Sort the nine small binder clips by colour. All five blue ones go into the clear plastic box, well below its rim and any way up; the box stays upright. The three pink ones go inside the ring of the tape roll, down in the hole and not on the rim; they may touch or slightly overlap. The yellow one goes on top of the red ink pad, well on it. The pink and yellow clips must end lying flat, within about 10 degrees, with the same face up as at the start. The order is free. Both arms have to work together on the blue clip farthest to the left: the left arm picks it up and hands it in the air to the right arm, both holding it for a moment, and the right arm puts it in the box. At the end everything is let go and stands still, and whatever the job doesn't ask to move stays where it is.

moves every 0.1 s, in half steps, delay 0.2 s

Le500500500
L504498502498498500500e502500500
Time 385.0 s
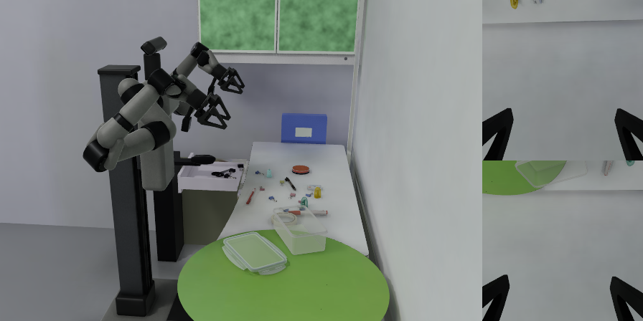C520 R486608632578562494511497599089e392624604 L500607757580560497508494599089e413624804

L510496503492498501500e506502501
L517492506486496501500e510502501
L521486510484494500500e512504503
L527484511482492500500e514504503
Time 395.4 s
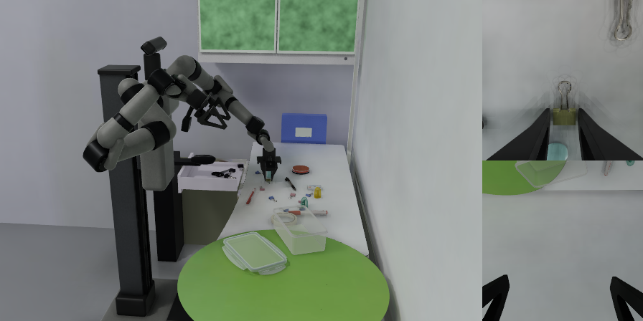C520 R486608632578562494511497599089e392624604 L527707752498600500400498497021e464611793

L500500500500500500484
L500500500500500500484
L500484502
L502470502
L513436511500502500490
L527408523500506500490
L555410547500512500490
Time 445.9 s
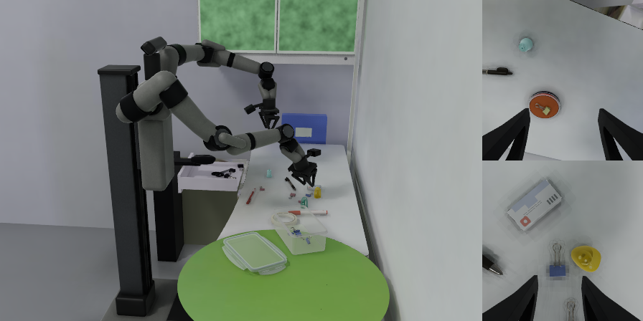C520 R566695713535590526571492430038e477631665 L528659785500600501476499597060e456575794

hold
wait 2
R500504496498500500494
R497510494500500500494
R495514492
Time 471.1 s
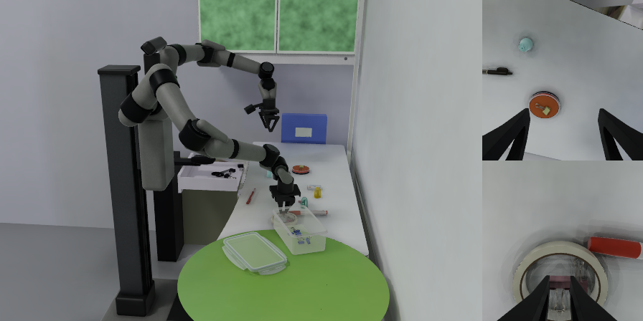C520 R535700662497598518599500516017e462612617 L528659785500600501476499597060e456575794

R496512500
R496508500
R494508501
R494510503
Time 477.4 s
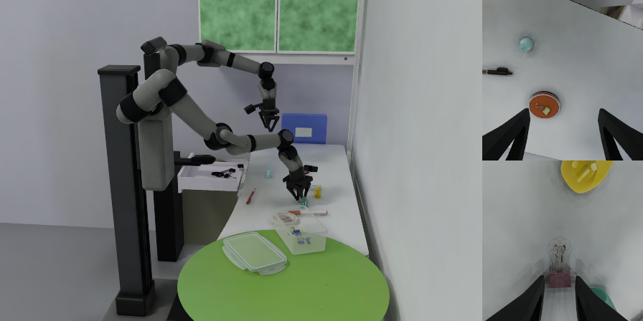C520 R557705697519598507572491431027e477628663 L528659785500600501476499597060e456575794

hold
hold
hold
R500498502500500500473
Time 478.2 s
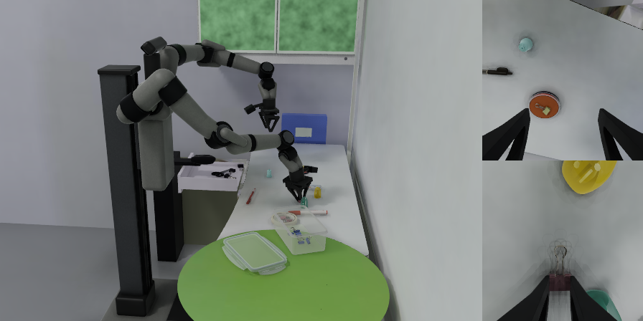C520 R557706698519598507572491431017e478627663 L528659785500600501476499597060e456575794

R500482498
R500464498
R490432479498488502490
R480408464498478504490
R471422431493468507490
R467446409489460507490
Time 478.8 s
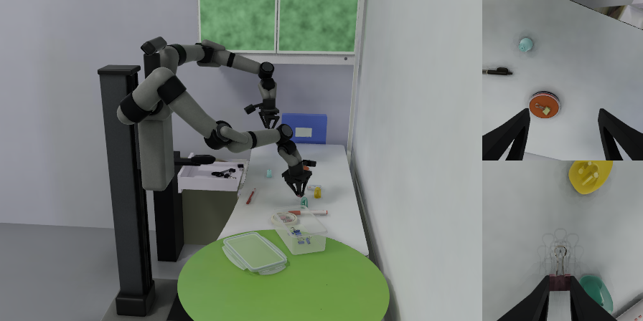C520 R554697697517598508577492437017e478624657 L528659785500600501476499597060e456575794

R458474406489454509490
R456486406491454509490
R456494408491452507490
R457498410488452505490
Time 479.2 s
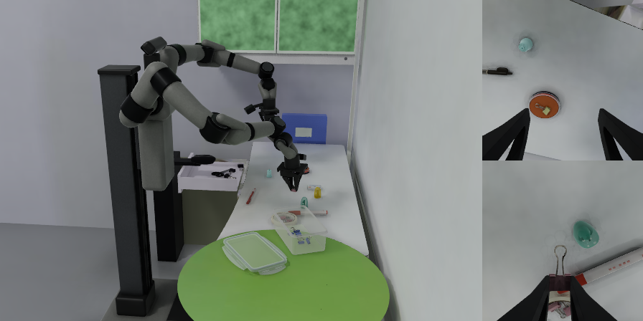C520 R547688683510599506593493463017e475612638 L528659785500600501476499597060e456575794

R455510412488452505490
R457518412488454503490
R464530425488462503490
R470540441490470503490
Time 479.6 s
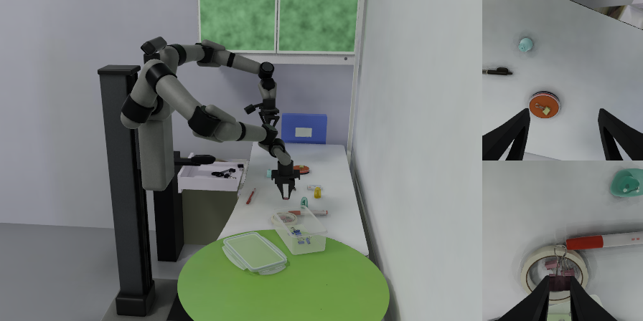C520 R537690667504600502600496498017e468603624 L528659785500600501476499597060e456575794

R481538470494482503490
R490534485498492500490
R497524492
R498516498
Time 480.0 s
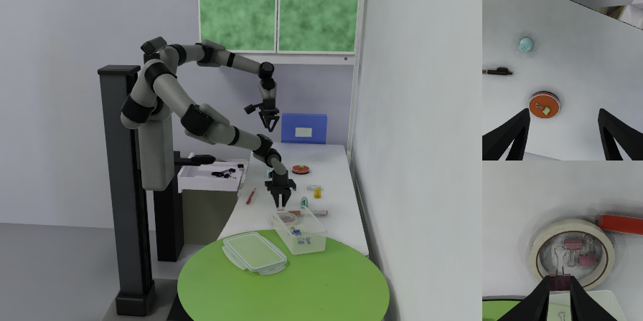C520 R533696658503600498599497516017e464601619 L528659785500600501476499597060e456575794

R500508498
R500504498
hold
hold
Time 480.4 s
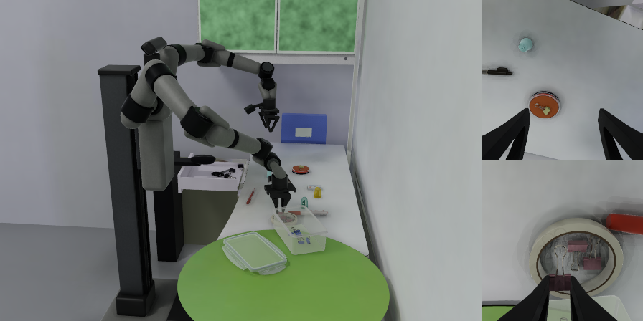C520 R532698657503600498599497517017e463603619 L528659785500600501476499597060e456575794

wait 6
R500506500
R500512500
R500516498
R500512498
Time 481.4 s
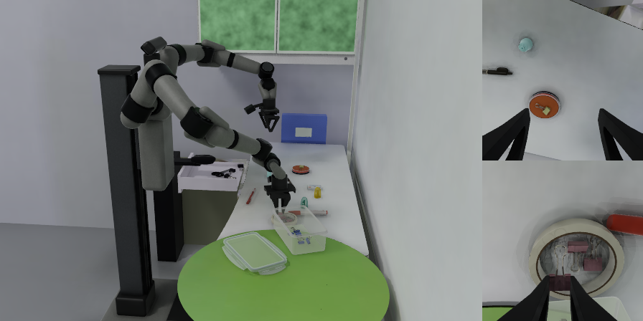C520 R532699657503600498598497517017e463603619 L528659785500600501476499597060e456575794

R498508500
R498506500
R498508500
R500510500
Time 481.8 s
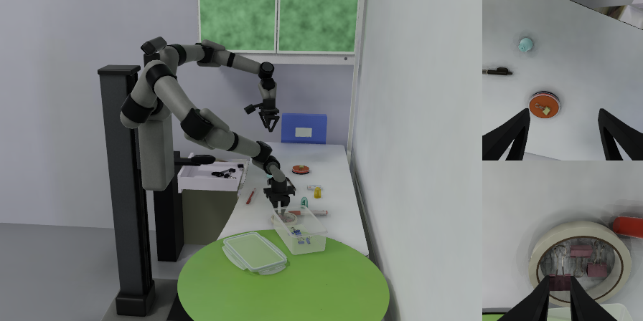C520 R532701657503600498599497517017e464605619 L528659785500600501476499597060e456575794

R504508500
R504508500
R504506500
R502504500
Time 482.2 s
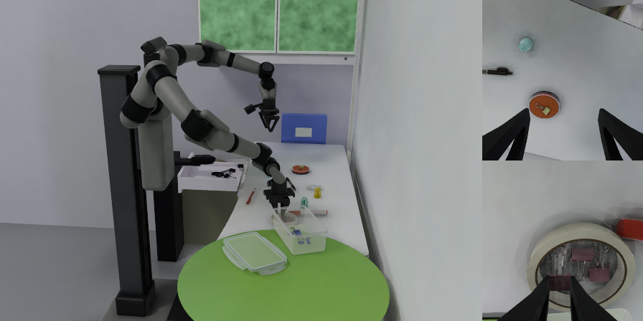C520 R532703657503600498599497517017e464606619 L528659785500600501476499597060e456575794

hold
hold
hold
hold
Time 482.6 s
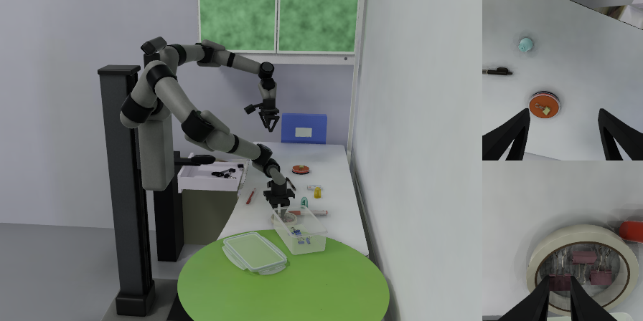C520 R532704656503600498599498517017e464606620 L528659785500600501476499597060e456575794

hold
hold
hold
R500500500500500500514
R500500500500500500508
R500500500500500500507
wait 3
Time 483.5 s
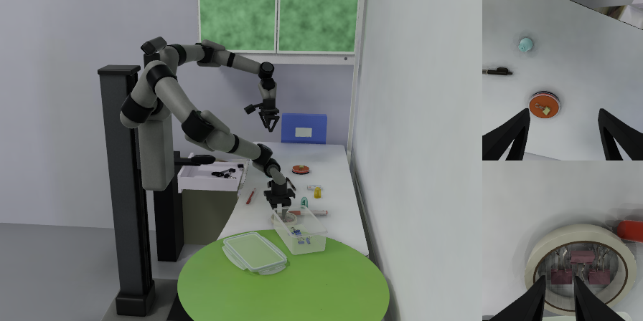C520 R532704657503600498599497517025e464606620 L528659785500600501476499597060e456575794

R500488498
R500474496
R494464499
R492456499
R478428502
R466404499
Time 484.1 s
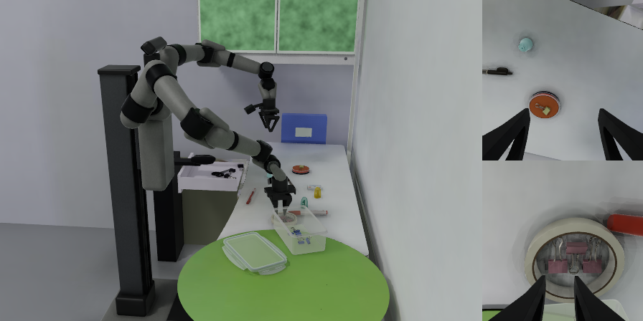C520 R533699657505600498598496518025e463603618 L528659785500600501476499597060e456575794

R470398497498502500536
R473408493498504500536
R473440495498504504524
R478464496498502504505
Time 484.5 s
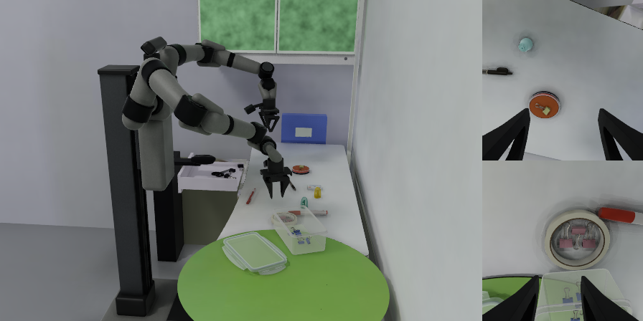C520 R529681658505600498598495518046e459592615 L528659785500600501476499597060e456575794

R483488496
R484498498
R488502497
R490502499
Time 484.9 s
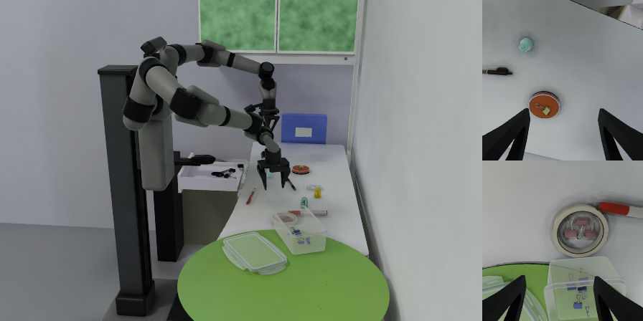C520 R526675658505600498598495518059e456587613 L528659785500600501476499597060e456575794

R490502499
R490502499
R492502499
R496500500
hold
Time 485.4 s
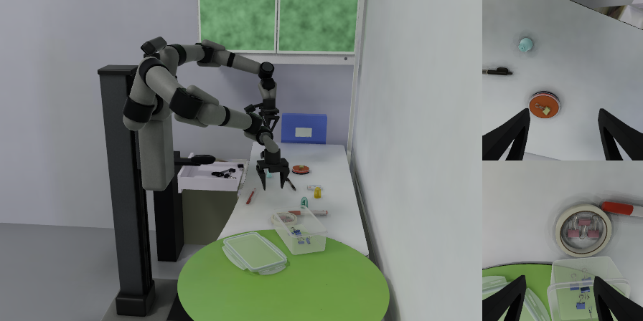C520 R525675658504600498598497517059e456587613 L528659785500600501476499597060e456575794

hold
hold
hold
hold
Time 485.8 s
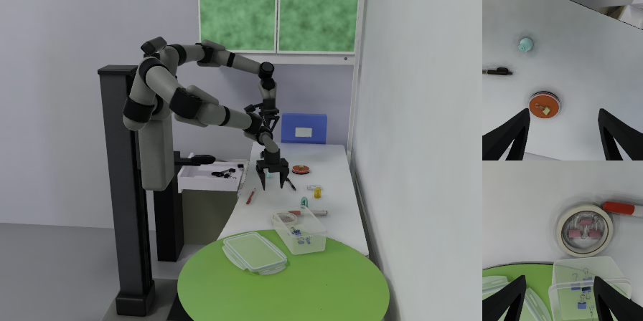C520 R525675658504600498598497517059e456587613 L528659785500600501476499597060e456575794

hold
hold
hold
hold
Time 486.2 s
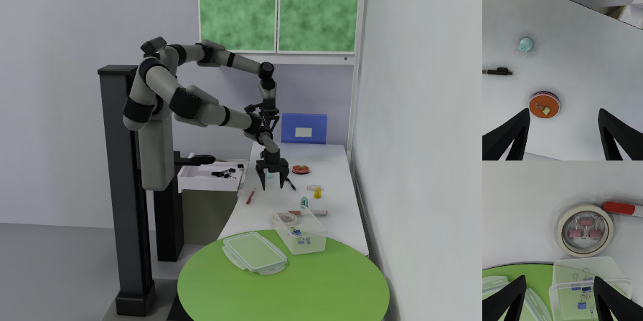C520 R525675658503600498598497517059e456587613 L528659785500600501476499597060e456575794

hold
hold
hold
hold
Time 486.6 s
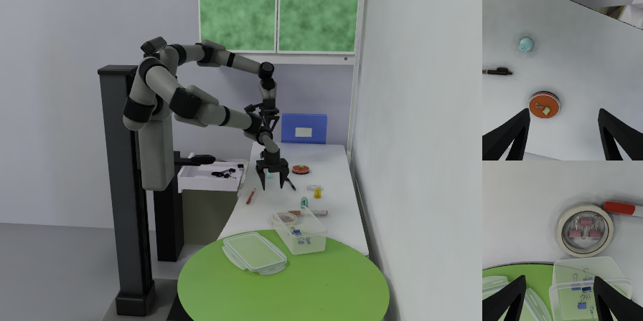C520 R525675658503600498598497517059e456587613 L528659785500600501476499597060e456575794

hold
